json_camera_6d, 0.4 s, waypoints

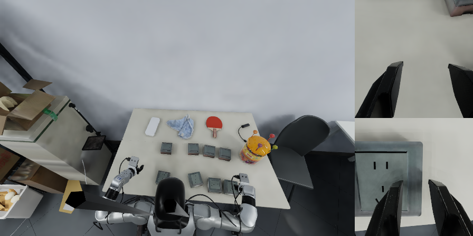R 397 460 900, 4 37 93, 98 15 -11, 25. L -260 321 941, 24 -9 97, 95 24 -21, 48. Camera 1033, 0 -65 -76
{"right": {"position": [0.397, 0.460, 0.900], "rotation": [0.181, -0.918, 0.352, 0.982, 0.153, -0.107], "gripper": 0.025}, "left": {"position": [-0.260, 0.321, 0.941], "rotation": [0.213, -0.967, -0.141, 0.948, 0.239, -0.208], "gripper": 0.048}}

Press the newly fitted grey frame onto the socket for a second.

{"right": {"position": [0.396, 0.458, 0.900], "rotation": [0.175, -0.921, 0.347, 0.984, 0.148, -0.104], "gripper": 0.022}, "left": {"position": [-0.260, 0.321, 0.941], "rotation": [0.212, -0.967, -0.142, 0.949, 0.239, -0.208], "gripper": 0.048}}
